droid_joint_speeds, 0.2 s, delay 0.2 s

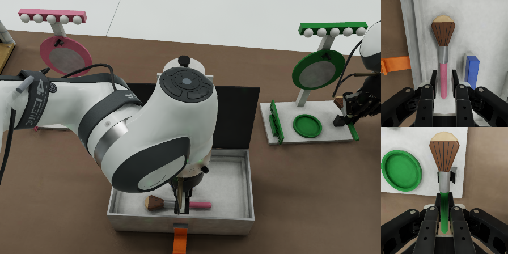R joints 18 16 -19 -114 19 127 -20, 587 -376 69, -3 17 -99, 14 -98 -17, 12. L joints -14 -5 -41 -134 -2 130 -141, 320 35 94, 0 2 -100, 100 5 0, 24. Camera 36 4 733, 59 4 -81, 9 -100 1

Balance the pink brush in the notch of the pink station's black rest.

[0.00, 0.06, 0.00, -0.02, 0.04, 0.07, -0.04, 1.00, 0.00, 0.07, 0.00, -0.02, 0.06, 0.08, -0.05, 0.73]
